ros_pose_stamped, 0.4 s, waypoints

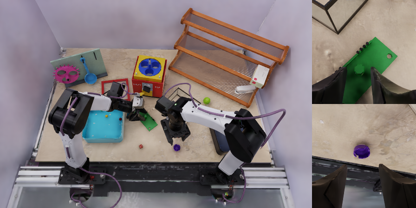R 152 -108 68, -1 -1 -100, 33 -94 1, 52. L 292 44 33, -9 -91 -41, -100 9 0, 39. Camera -155 3 963, 48 -2 -88, 0 -100 2
right_pose: {position: {x: 0.1525, y: -0.1076, z: 0.0676}, orientation: {x: 0.985, y: 0.170, z: -0.004, w: 0.004}}
right_gripper: {position: 0.0518}
left_pose: {position: {x: 0.2922, y: 0.0439, z: 0.0335}, orientation: {x: 0.565, y: -0.621, z: 0.366, w: 0.402}}
left_gripper: {position: 0.0389}

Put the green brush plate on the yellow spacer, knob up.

right_pose: {position: {x: 0.1527, y: -0.1072, z: 0.0676}, orientation: {x: 0.985, y: 0.170, z: -0.003, w: 0.003}}
right_gripper: {position: 0.0526}
left_pose: {position: {x: 0.2915, y: 0.0412, z: 0.0296}, orientation: {x: 0.566, y: -0.627, z: 0.362, w: 0.394}}
left_gripper: {position: 0.0376}
